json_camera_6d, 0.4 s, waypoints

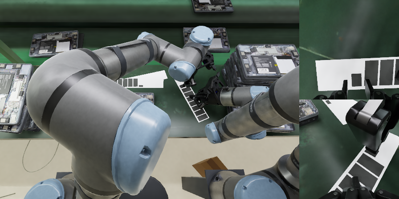R 210 -13 827, -59 -1 81, 50 -79 36, 0. L 170 -85 837, -1 41 91, 36 85 -38, 30. Camera 761, 1 -41 -91
{"right": {"position": [0.210, -0.013, 0.827], "rotation": [-0.632, -0.619, -0.467, 0.505, -0.785, 0.358], "gripper": 0.000}, "left": {"position": [0.170, -0.085, 0.837], "rotation": [0.931, -0.327, 0.163, 0.365, 0.850, -0.380], "gripper": 0.030}}

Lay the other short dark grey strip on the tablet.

{"right": {"position": [0.210, -0.013, 0.827], "rotation": [-0.632, -0.619, -0.466, 0.506, -0.785, 0.358], "gripper": 0.000}, "left": {"position": [0.169, -0.074, 0.856], "rotation": [0.930, -0.328, 0.164, 0.366, 0.850, -0.379], "gripper": 0.029}}
